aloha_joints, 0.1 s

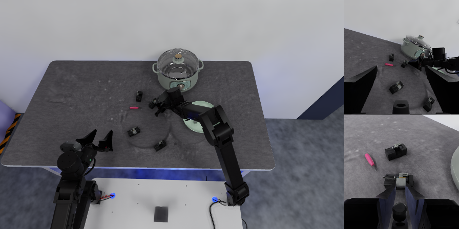R joints 31 134 87 10 -19 -13, 487 50 42, 49 67 -55, 81 -59 0, 17. L joints -1 7 15 -16 17 -21, 221 252 206, 94 -30 -13, -23 -89 39, 88. Camera -122 -44 926, 52 1 -86, 1 -100 -1
[-0.019, 0.120, 0.258, -0.278, 0.293, -0.375, 1.00, 0.543, 2.335, 1.527, 0.178, -0.332, -0.232, 0.19]

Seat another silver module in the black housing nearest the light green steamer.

[-0.019, 0.120, 0.258, -0.278, 0.293, -0.375, 1.00, 0.545, 2.347, 1.531, 0.189, -0.327, -0.232, 0.03]
